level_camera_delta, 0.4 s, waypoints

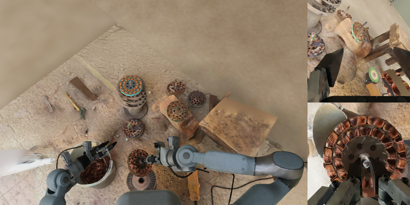R -65 1191 282, -64 76 12, 77 63 13, 13. L -226 1164 367, 65 36 67, 67 -69 -27, 70. Camera 1558, -1 89 45, 100 1 0

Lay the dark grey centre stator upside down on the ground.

R508487533496503535487 L504501501482514475487
